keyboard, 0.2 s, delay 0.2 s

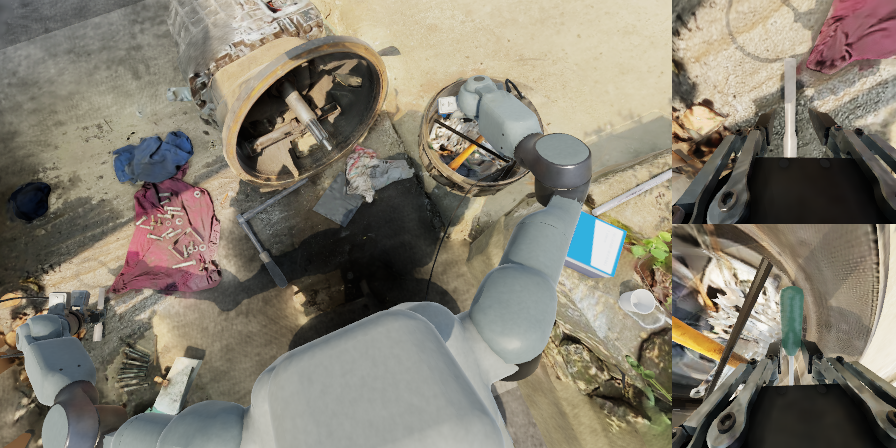R 404 1225 608, 17 92 35, -10 -33 94, 26. L -731 1290 -21, -14 98 17, 99 14 1, 47. Camera 1343, 0 98 19, 100 0 0

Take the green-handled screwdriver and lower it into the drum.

R> f12 x26 L> a1 f2 x1
